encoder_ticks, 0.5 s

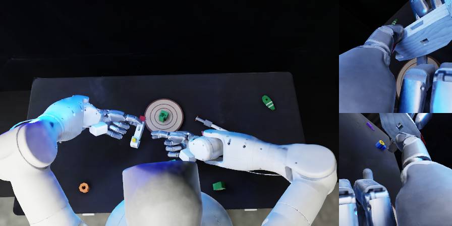R joints 88 -42 -25 106 33 -17 -8, 387 51 161, 3 100 3, -8 -3 100, 57, tips -53 -61 203, -52 -130 203, -26 -75 100, -5 -78 94, 13 -85 83. L joints 127 -24 -80 88 55 36 -21, 422 104 199, -25 -97 -6, -4 7 -100, 33, tips -44 76 196, -46 121 198, -25 77 99, -4 79 94, 15 84 84. Camera 67 -8 1231, 36 0 -93, -1 -100 -1
3046,1573,1769,3251,2418,1856,1956,57,-53,-61,203,-52,-130,203,-26,-75,100,-5,-78,94,13,-85,83,3498,1773,1136,3045,2676,2463,1814,33,-44,76,196,-46,121,198,-25,77,99,-4,79,94,15,84,84

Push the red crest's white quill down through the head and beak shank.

3058,1597,1707,3195,2208,1917,2048,60,-53,-62,203,-52,-130,203,-26,-75,100,-5,-78,94,13,-85,83,3490,1786,1125,3051,2708,2452,1816,0,-44,76,196,-45,120,198,-25,77,99,-4,79,94,15,84,84
